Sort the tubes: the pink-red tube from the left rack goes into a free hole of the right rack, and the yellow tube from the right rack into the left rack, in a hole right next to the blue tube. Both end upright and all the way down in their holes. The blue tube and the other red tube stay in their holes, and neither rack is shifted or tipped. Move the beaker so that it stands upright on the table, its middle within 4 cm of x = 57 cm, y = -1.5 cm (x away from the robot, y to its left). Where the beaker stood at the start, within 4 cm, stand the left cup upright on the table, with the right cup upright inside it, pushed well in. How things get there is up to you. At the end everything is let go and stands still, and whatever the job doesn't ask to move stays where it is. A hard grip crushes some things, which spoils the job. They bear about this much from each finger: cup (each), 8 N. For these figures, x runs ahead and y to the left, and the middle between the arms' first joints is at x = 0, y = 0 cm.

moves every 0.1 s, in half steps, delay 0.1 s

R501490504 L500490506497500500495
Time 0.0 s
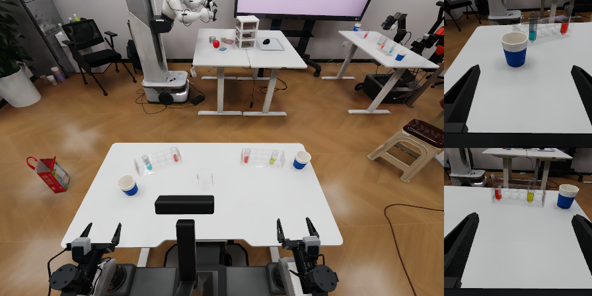C548 R567664313494496600600498506095 L400676309495505600600505504095

R499478508497500500500 L499478511497500500495
R498466528487500500500 L500466531489500499490
R498458544480500498500 L499458548483500499490
R498466559475500498500 L497466562477500498490
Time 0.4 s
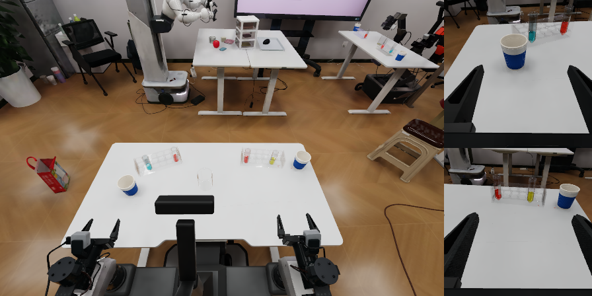C548 R567659318494505600600498506095 L400671314495512599600505505083

R497476565473500499500 L500476568477500498490
R495488569473500499500 L499490574479500500490
R495494572476500499500 L498498575480500498490
R495502572476500499500 L494510573480500498490
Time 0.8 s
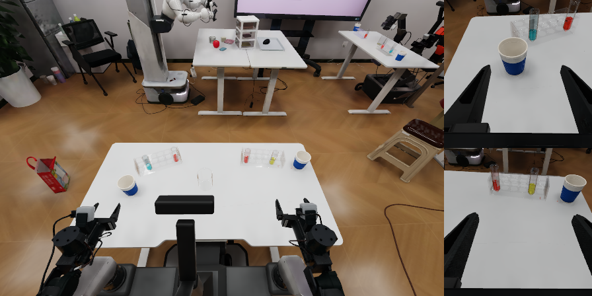C548 R566656329494521598600498507095 L400668325496525597600504503070

R497510571477500498500 L494514573480498498490
R495516569482500500500 L494520573484498500490
R494520568484500500500 L501522572492502499490
R480522561492496499500 L511522569494504500490
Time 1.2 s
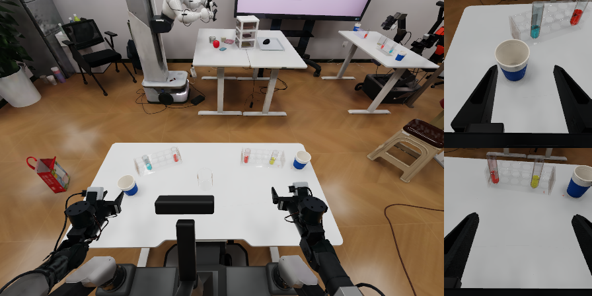C548 R565659344494536593600498508095 L399670341495535594600504503053

R465524555496492501500 L522520567493506498492
R446526538496486501500 L534516565492508499500
R437528524494484500500 L540508566493510498500
R430524517494482500500 L544504565493512498500
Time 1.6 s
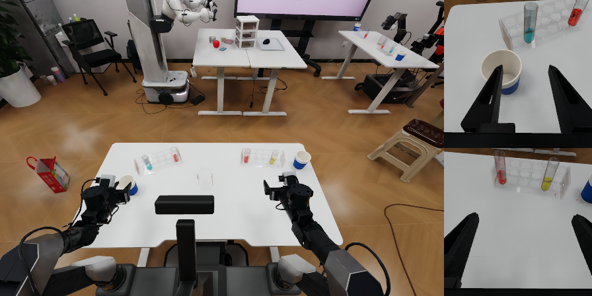C548 R558663352489538592599498513095 L404674352500540592600504499046

R429520515496482501500 L543504563493510498500
R428520516496480501500 L543504563493510498500
R429522515496482498500 L544506562492512499500
R432522515496484498500 L543506563493512501500
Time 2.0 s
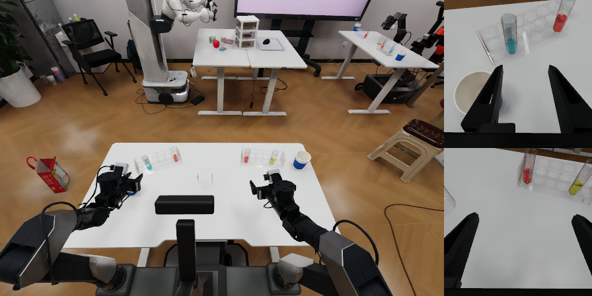C548 R543668356477541588596498526095 L413674365507545589599503490046

R429520515496482501500 L543506563494510500500
R429518515497482500500 L544506562493510498500
R429518515497482500500 L544506562492512499500
R429520515496482498500 L543504563493510501500
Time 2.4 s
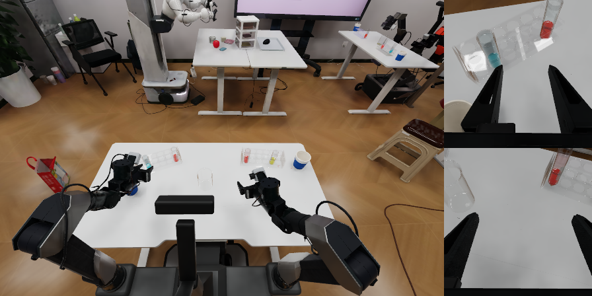C548 R530673358466543584593499538095 L421675377514549586598502483046

R430520517496484498500 L543506563493510501500
R430518517497484500500 L542506559494510500500
R430518517497482500500 L538506554494510500500
R430518517496482498500 L531506547496508501500
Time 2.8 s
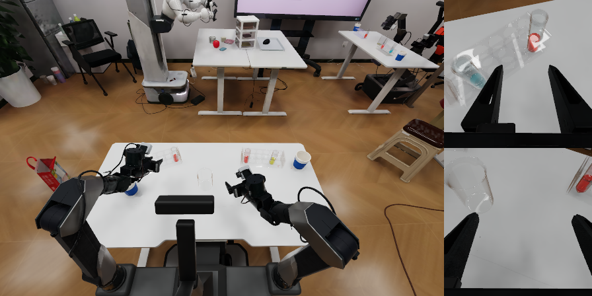C548 R518676361459546579589499547095 L428676387519553583597501477046

R432518515496484498500 L526504541496506501500
R436516514499484498500 L523504533497506500500
R441514513499484498500 L520502530497506500500
R449512511499488498500 L516502523
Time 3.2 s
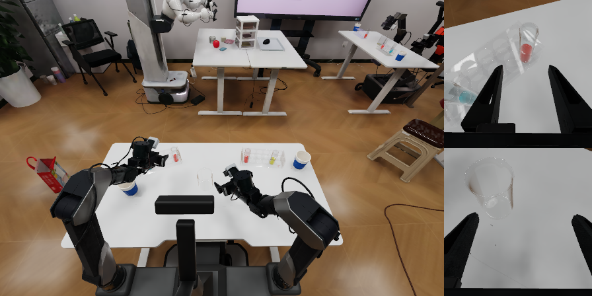C548 R505681364450549572582500557095 L434677394523555580596500473046

R456508510500490500500 L515502521498504501500
R465508508500492500500 L513502518
R471506506499494498500 L511502517497502500500
R475502505500494500500 L510502515
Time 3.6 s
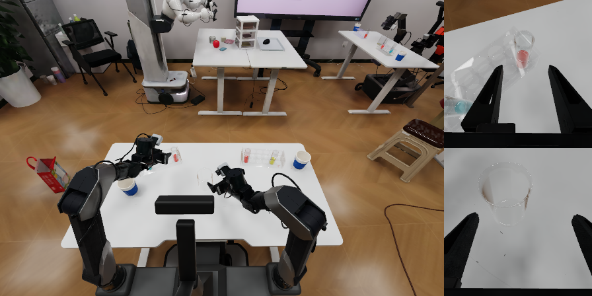C548 R498683366447550569579500561095 L436677397524556579596501471046

R478502505500494500500 L510502515500504500500
R481502505 L509502514
R481500505500496500500 L509504514
R483502501 L506502510
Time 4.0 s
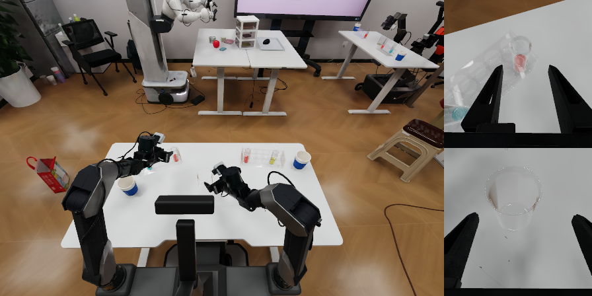C548 R494684367445550567577500564095 L437677400525557578595500470046

R484502503500496500500 L502502506
R484502503
R485500504500496500500
R488500502
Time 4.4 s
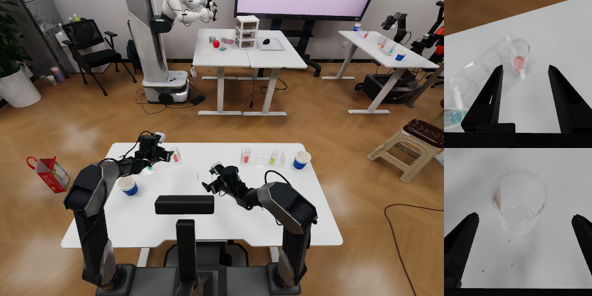C548 R492684367443551565576500566095 L438677400525557578595500469046

R496498501
R497498500
R497496500
R497496500
R497496500
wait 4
R495504504 L501504504
R494508508 L502508509499500498500
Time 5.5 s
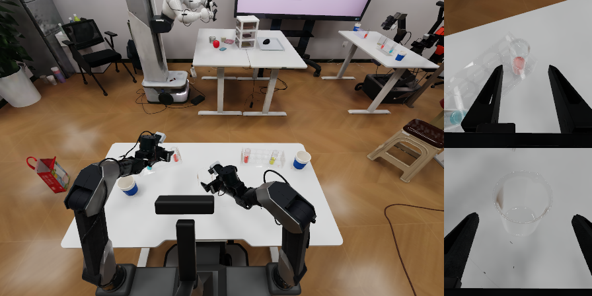C548 R491684367443550565575500566095 L438678400525557578595500469046

R486522514 L504520520
R480530522 L503528531
R475538526 L505534537
R475538529 L505536537
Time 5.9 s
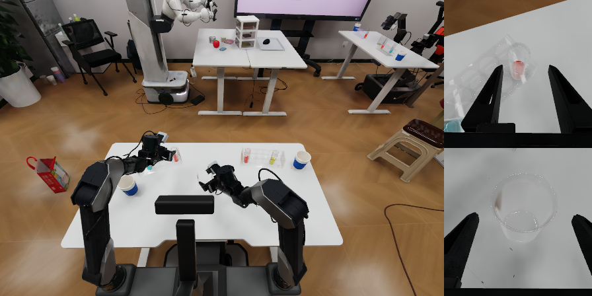C548 R487689371443550565575500566095 L439683405526558578595500469046

R476538528 L508534535
R478536526 L507532533
R485528520500500500495 L505524525500500500495
R492518515500500500495 L504516517500500500495
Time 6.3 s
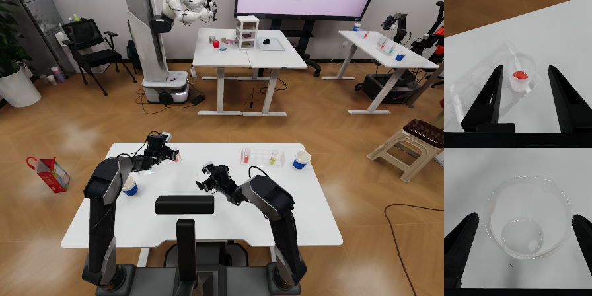C548 R483696375443551564574500567093 L441689411526558577595500469044

R496508508500500500490 L502506509500500500490
R498500504501500502490 L500498503500500500490
R501498502501502502490 L498496501500500500490
R501500502500502500490 L498498501500500500490
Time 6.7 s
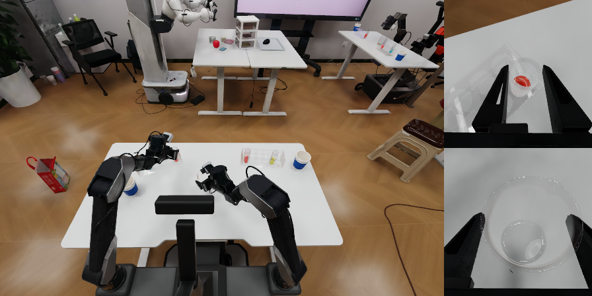C548 R482696376442550564574500567079 L441689413526558577595500468030

R501500502500500500490 L500498500500500500490
R503502503500500500490 L499500498500500500490
R503488500500500500490 L500488500500500500495
R501476502500500500495 L500478500500500500495
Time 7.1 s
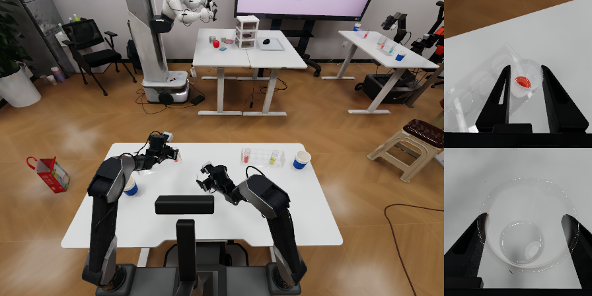C548 R482696376442550564574500567073 L441689413526558577595500468029

R500458513500502500495 L498460501500500500495
R498438525501504502495 L498442501503500500505
R498442551504506505505 L500432503
R500458568504508505500 L500436503
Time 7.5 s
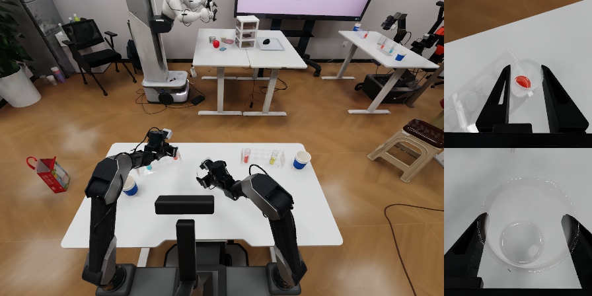C548 R482689380444552564575500566073 L441681412526559576595500468030

R503480578503510503500 L500440503
R500494578501508502500 L498440501
R500494578501508502500 L498448501
R501494580501508502500 L498458501
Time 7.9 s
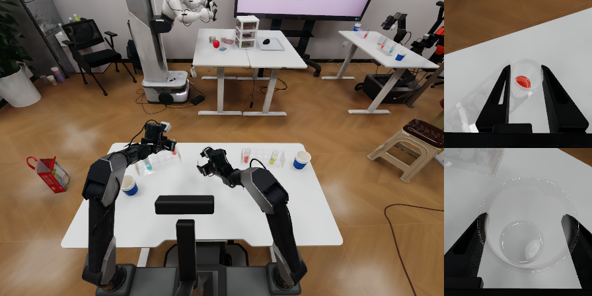C548 R482688394448552567579500561073 L441671412526559577595500468030

R504490580504508502500 L498478501
R504494580504510502500 L498490501
R505496574501510502500 L498496501
R504496570501508502500
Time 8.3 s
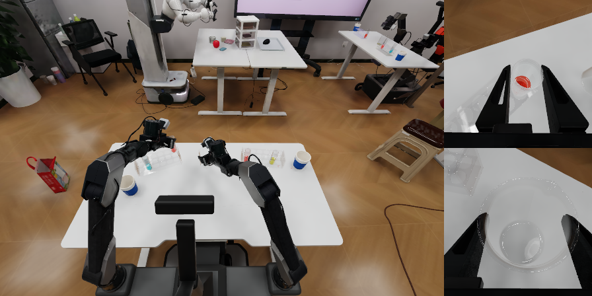C548 R482688409451552570582500557073 L441669413526558577595500468030

R504498561503506503500
R505504553504506502500
R505512537
R502514527
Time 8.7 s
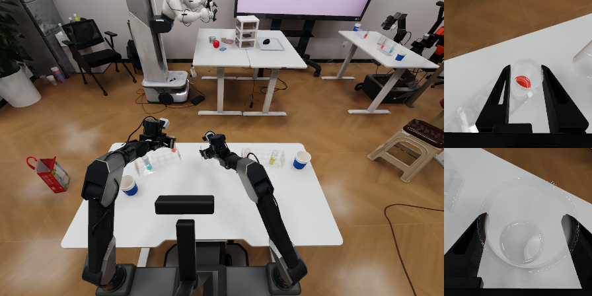C548 R483690418454552572584500554073 L441669413526558577595500468030

R503514519
R502512512501502502500
R501508507
R502506506
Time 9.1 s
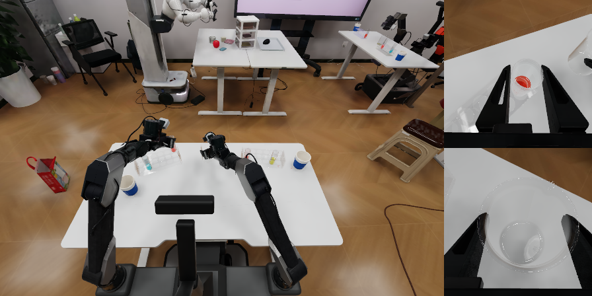C548 R483694420454552572585500553073 L441669413526558577595500468030

R501508504
R501510504
R503510503
R503508503
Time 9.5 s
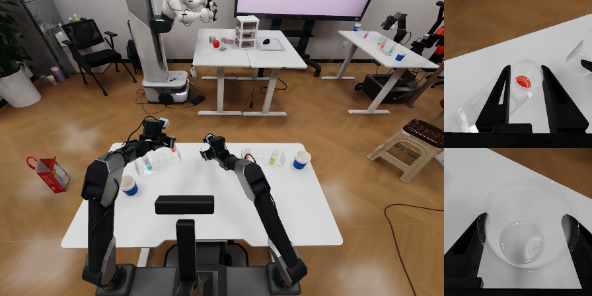C548 R483696421454551573585500553073 L441669413526558577595500468030

R503504503
R504504502
R504502502
R504502502
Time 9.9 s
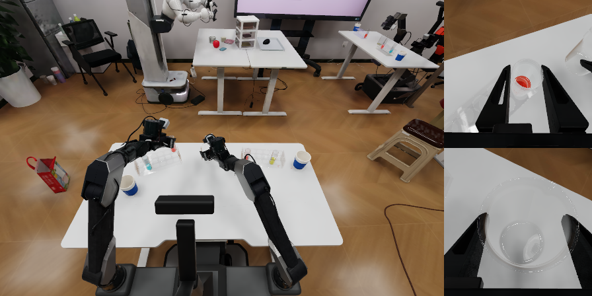C548 R483697421454550573585500553073 L441669413526558577595500468030

R504502502
R504502502
hold
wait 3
R500500500500500500517
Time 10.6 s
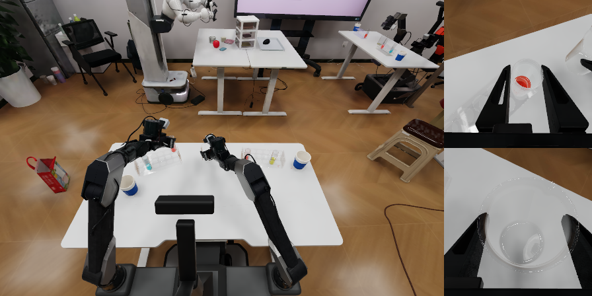C548 R483697421454550573585500553073 L441669413526558577595500468030

R500500500500500500517
R505494493500500500510 L510498494502506499500
R507486486 L521494488502512499500
R514468476 L539492475500524500500
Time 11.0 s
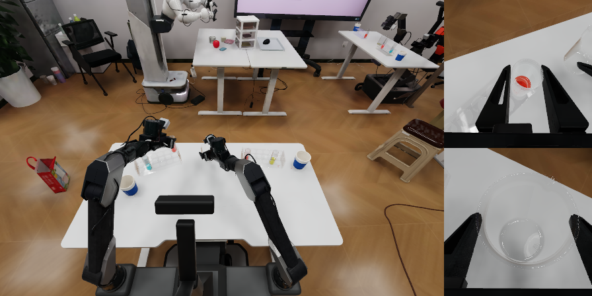C548 R484697420455551573585500553089 L443668412529558576594500465030

R518452469 L555492467500534500500
R520448462504492502500 L564498462500538500500
R519452458504484502500 L566504460500538500500
R518466462503476503500 L563510460497536500500
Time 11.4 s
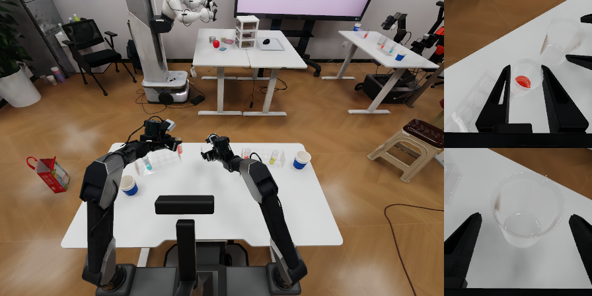C548 R487689414451550572583500556089 L452666406546557569583501444030

R514476467504468505500 L565514459497538500500
R514482470505466503495 L564520462498538501500
R514488470505466503495 L563524463498536501500
R510488471504466505490 L558524467497534500500
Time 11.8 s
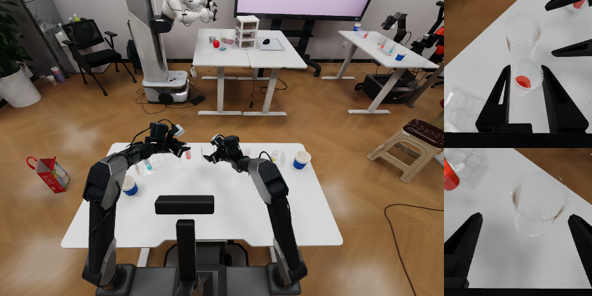C548 R489685405432546557564500577085 L466670398564557552563501422030

R510486471504466505490 L554520468499532498500
R510484471504466505490 L545516476500526500500
R508486470502466506490 L540516477500522500500
R507488471502466506490 L533512480500518500500
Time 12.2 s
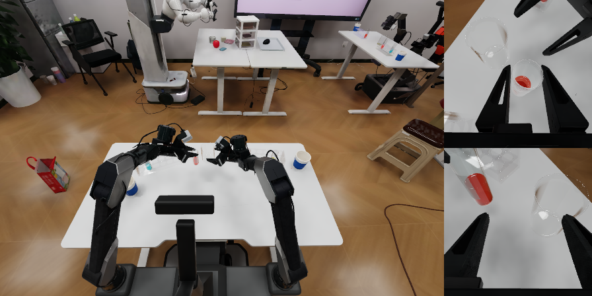C548 R490683399419542540544500590072 L474672393572557540548500412030

R507486474502466506490 L529512481498516501500
R505488478501472504490 L524508485498514501500
R505492481501476504490 L522506489499512498500
R503494482501478504490 L518506490499510498500
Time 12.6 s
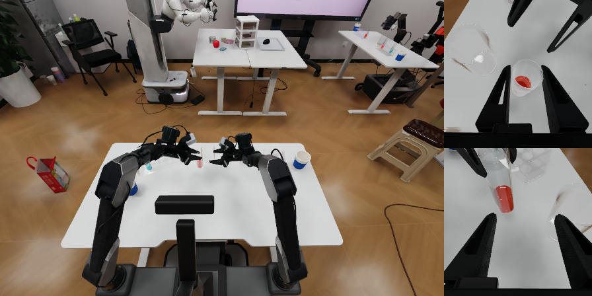C548 R491680393409538518520500598055 L479674390576557531538500407030

R503496487500482503490 L515508490500508500500
R501496489500484503493 L515506490500508500500
R501494489500486503500 L517506489500508500500
R501494489501486502500 L515506490500508500500
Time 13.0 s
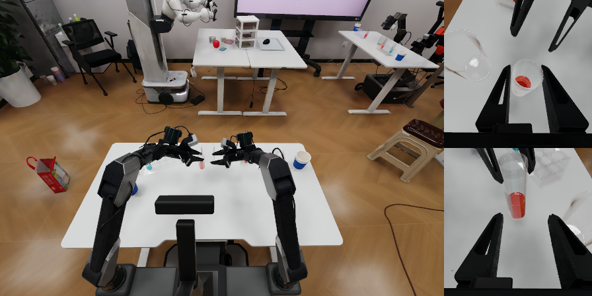C548 R492679390407536508509501600045 L481675388577557528533500406030

R502494490501486502500 L517506489498508501500
R501496492500486503500 L512504493
R501498492500488503500 L507502496
R499500496498494501500 L505500496
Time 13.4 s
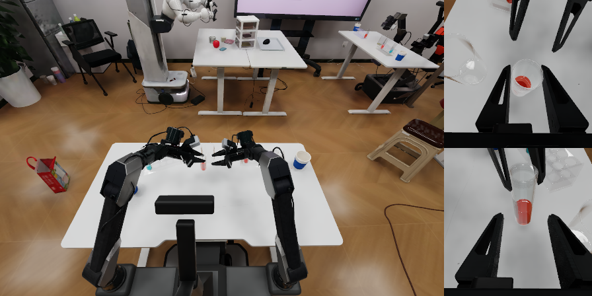C548 R492678387406535498498500600045 L483676387578558525530500405030

L503500497
L503502497
L503502497
L503502497
